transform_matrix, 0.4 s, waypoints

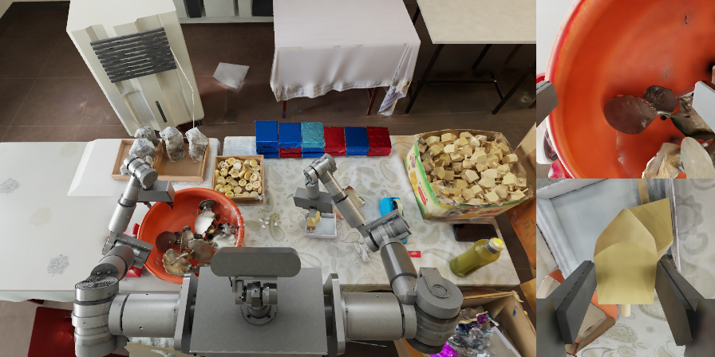R 461 -200 88, 0 -17 -99, 30 94 -16, 35. L 452 427 172, 0 2 -100, -1 -100 -2, 80. Camera -130 -37 1306, 53 3 -85, 1 -100 -2
right matrix: -0.953 0.304 0.001 0.461 0.300 0.939 -0.167 -0.200 -0.052 -0.159 -0.986 0.088; gripper: 0.035
left matrix: 1.000 -0.011 -0.003 0.452 -0.011 -1.000 0.017 0.427 -0.003 -0.017 -1.000 0.172; gripper: 0.080

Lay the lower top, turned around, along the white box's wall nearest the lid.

right matrix: -0.998 0.063 -0.010 0.441 0.063 0.966 -0.251 -0.233 -0.006 -0.251 -0.968 0.086; gripper: 0.022
left matrix: 1.000 -0.011 -0.002 0.452 -0.011 -1.000 0.017 0.427 -0.002 -0.017 -1.000 0.172; gripper: 0.079
